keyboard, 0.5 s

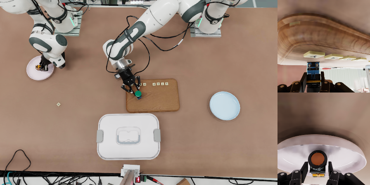R -683 1052 518, -70 71 -12, 16 0 -99, 45. L -28 1029 319, 49 42 -76, 84 -1 54, 31. Camera 1082, -1 95 30, 100 1 0

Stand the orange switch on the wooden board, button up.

R> d1 r4 x45 L> r1 w2 z31
